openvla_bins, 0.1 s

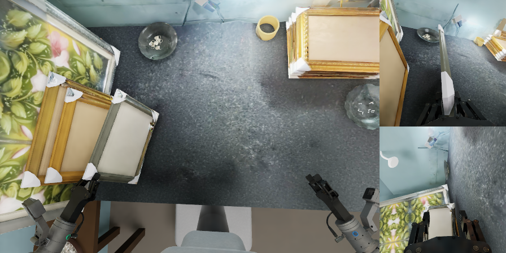R 398 166 662, -51 -81 28, 13 25 96, 50. L -301 153 647, 37 -84 41, 86 13 -50, 20. Camera 880, -11 -13 -99

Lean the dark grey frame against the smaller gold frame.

128 128 128 128 128 128 178 126 129 129 128 127 127 0
